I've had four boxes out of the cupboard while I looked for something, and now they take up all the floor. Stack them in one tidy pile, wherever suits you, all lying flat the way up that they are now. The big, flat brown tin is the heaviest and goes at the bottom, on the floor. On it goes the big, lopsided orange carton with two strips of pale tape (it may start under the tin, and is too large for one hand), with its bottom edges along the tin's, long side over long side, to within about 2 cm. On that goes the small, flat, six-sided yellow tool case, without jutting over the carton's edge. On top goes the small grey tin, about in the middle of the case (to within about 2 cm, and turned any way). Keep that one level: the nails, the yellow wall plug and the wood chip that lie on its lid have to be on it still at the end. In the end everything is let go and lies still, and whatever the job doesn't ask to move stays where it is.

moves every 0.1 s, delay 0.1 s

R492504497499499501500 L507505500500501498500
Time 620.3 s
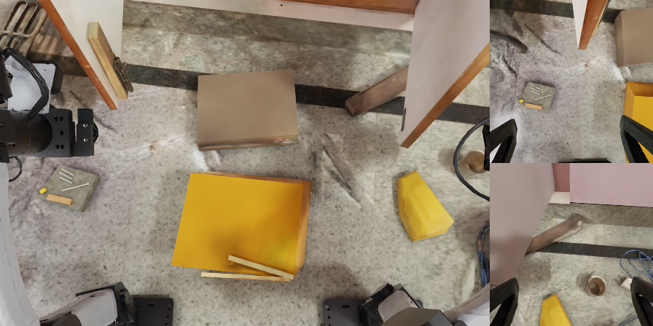C569 R607643319503553585600500496098 L424645317498590543600501503098

R485509494497498503500 L514510501499501497500
R469517486494496505500 L528521502499502493500
R454523481492494508500 L540526504501503490500
R440530475489491510500 L550531505502503487500
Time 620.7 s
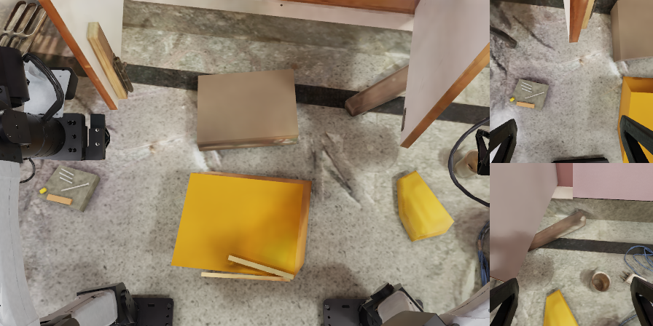C569 R605645317502555584600502496098 L428650316500592539600499501098

R434534472487490511500 L555531508503503485500
R432537471486490513500 L557531514503502483500
R432539469485491513500 L557531519503501482500
R433539468484492514500 L555530525503501481500
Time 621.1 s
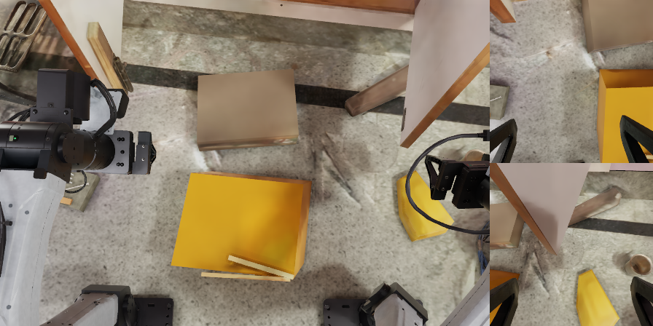C569 R586654311489562578599510506098 L445664315514593533599488494098

R435539468484493514500 L554530530503501481500
R436538468483494515500 L551531537503502481500
R438538468483495515500 L549531540502503481500
R440536469483496514500 L545528544503503481500
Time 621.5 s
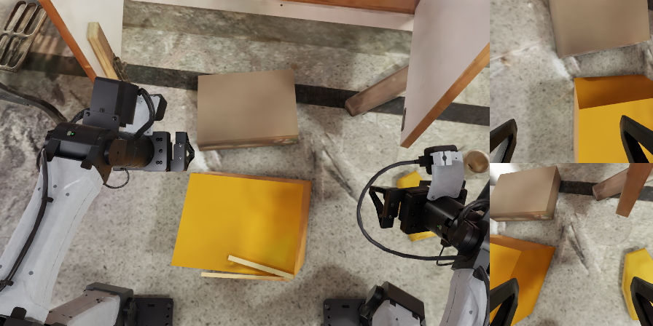C569 R562666301470570565595524519098 L462679322531590530595471491098

R442535469483498513500 L542526546503503481500
R444535472483499513500 L534527543504503484500
R446533476484502512500 L527528538504503487500
R452532486487505511500 L518529531504503490500
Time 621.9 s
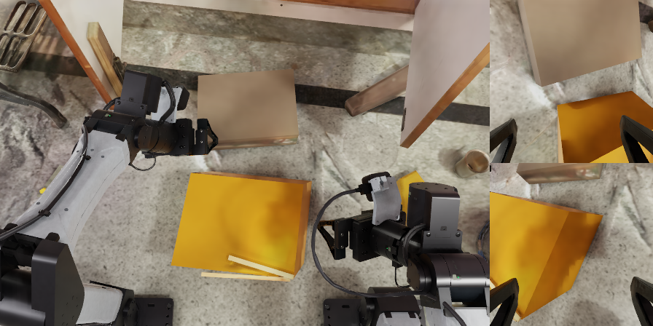C569 R540679289453575546588538529098 L472692333544586527590457490098

R457531496490508509500 L511529526504502493500
R470524509495511507500 L506526521504502495500
R477517517499511506500 L503522518504501496500
R487505519502510504500 L502512514504501497500
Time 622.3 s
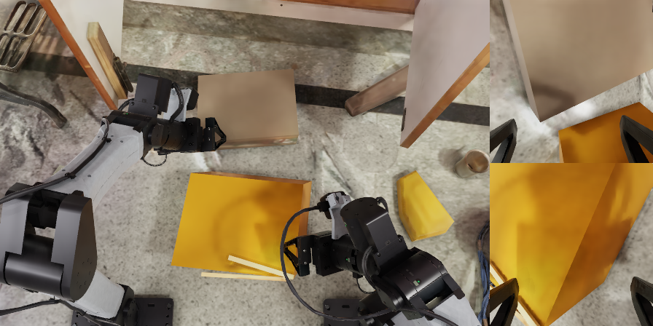C569 R526691283447578534585547525098 L475703339548584526588453489098

R493499515503507503500 L502504510504501497500
R496495509503504503500 L503500507504502497500
R498496505502502502500 L502500504503502498500
R499498503 L501501502
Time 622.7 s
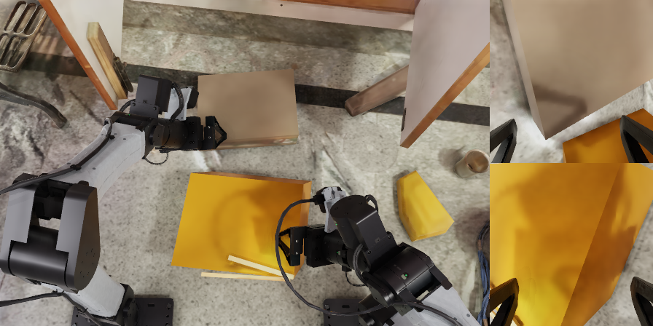C569 R524692287447576538585549520098 L475705342549582529587452488098

R500499502 L501501502
hold
hold
hold
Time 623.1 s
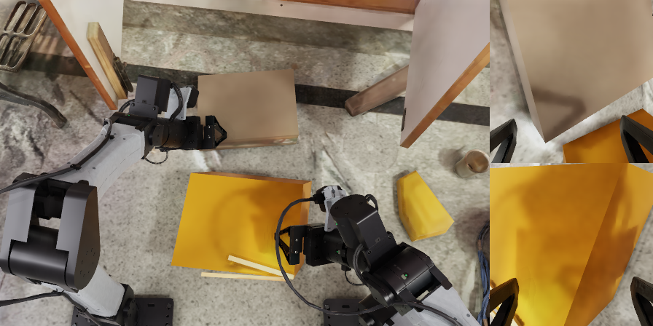C569 R524691287447575538585549520098 L476705342550581529586452486098

hold
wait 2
L505500500
L511499500
L516498500499500499500
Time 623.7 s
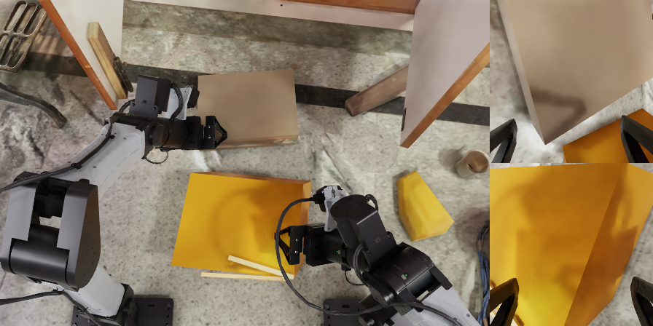C569 R524691287447575538585549520098 L476705343551581529586451486098

L519497500499501498500
L522495498496499496500
L524491497493497495500
L524489498491495495500
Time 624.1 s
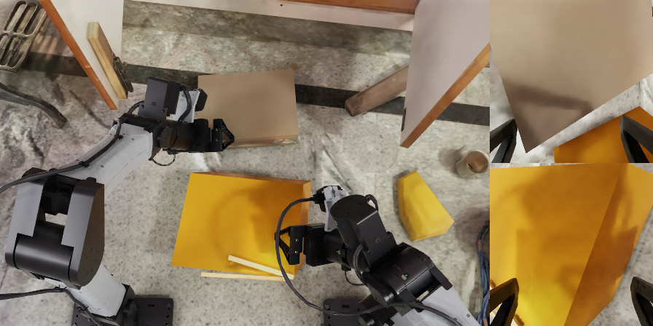C569 R524691287447575538585549520098 L480706341552581526585450487098

L524489498490494496500
L524490496489493496500
L523491496488492497500
L522492495488492497500
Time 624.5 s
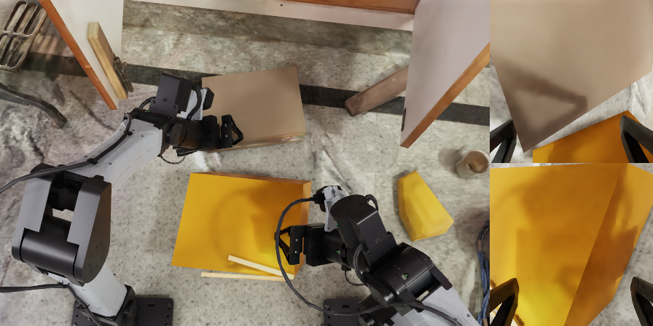C569 R524691287447575538585549520098 L485705340553582522585447497098

L521493495487492497500
L520493494487492497500
L520493494487491497500
L520493494487491497500
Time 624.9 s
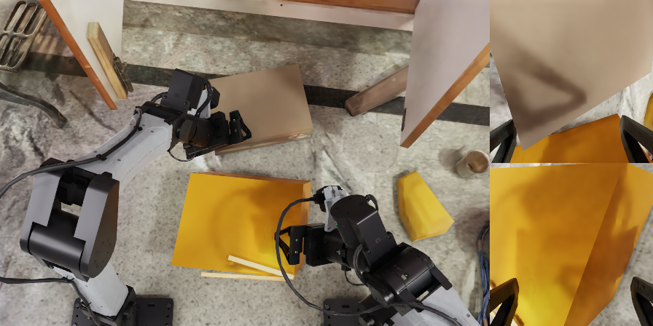C569 R524691287447575538585549520098 L490705339552583517584446509098

L520494493487491497500
L516494495490494498500
L511493496493496498500
L501496500497496501500
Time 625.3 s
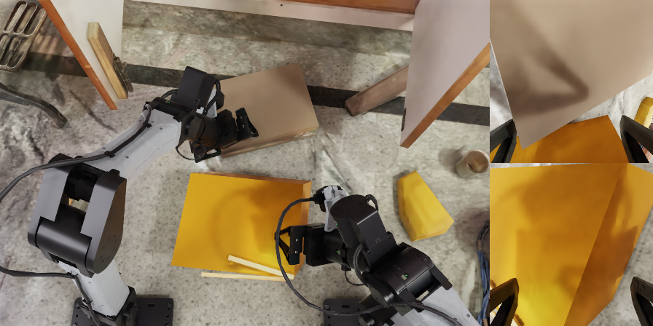C569 R524691287447575538585549520098 L494704338553584513582446520098

L492498503500496504500
L488496502500496504500
L486494500500497504500
L488493498500498504500
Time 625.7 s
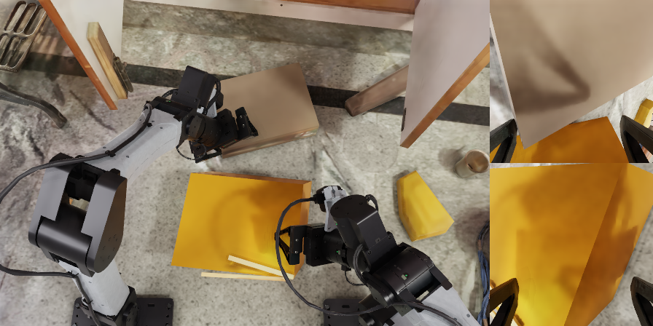C569 R524691287447575538585549520098 L493705338552585513582447522098

L491493497500498503500
L494492497
L495492497
L495492497
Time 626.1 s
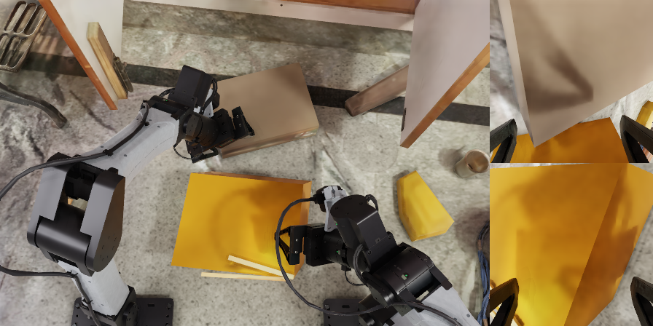C569 R524691287447575538585549520098 L492705338551585513582448523098

L496492497
L496492498
L497494499
L499497499
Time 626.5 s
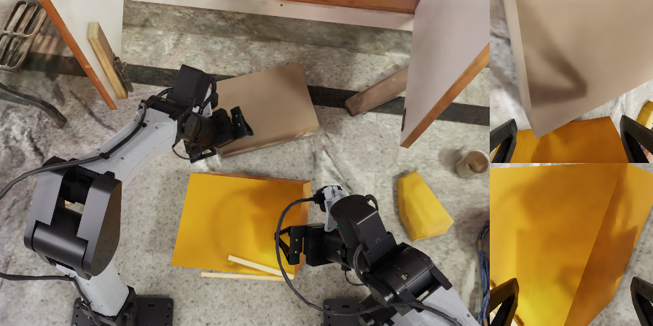C569 R524691287447575538585549520098 L491703338550586514583449523098

hold
hold
hold
hold
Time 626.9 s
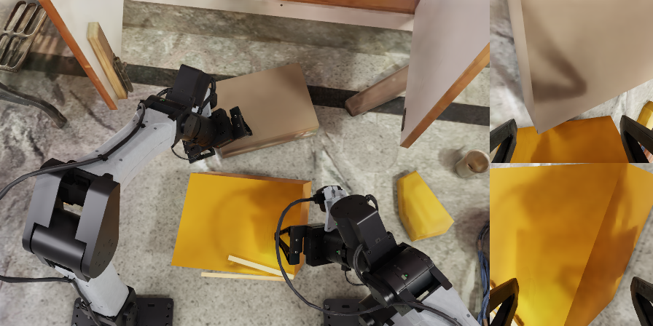C569 R524691287447575538585549520098 L490703338549586514583449524098

L498492501
L494484502
L485468499501501499500
L479453499503502498500
L471454482507505494500
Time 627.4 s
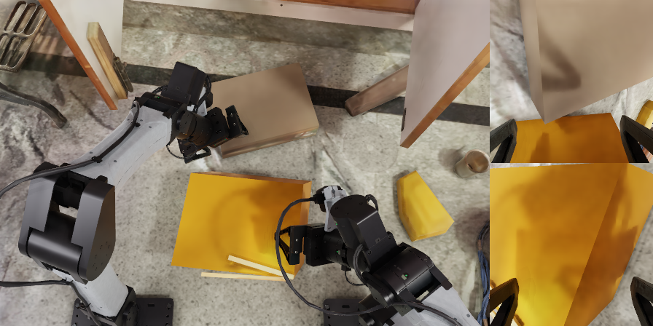C569 R524691287447575538585549520098 L487699337548587513583450525098

L468463464509509491500
L467484445510513488500
L470498438511516487500
L476505438516519483500
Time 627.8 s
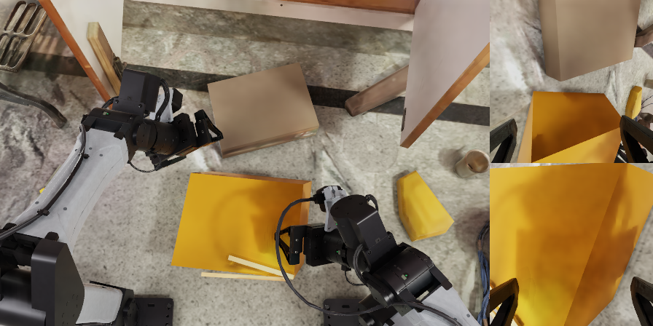C569 R524691287447575538585549520098 L474688326555581520580442517098

L480503441521522480500
L486501444527525476500
L490500445530528474500
L504506450529528474500
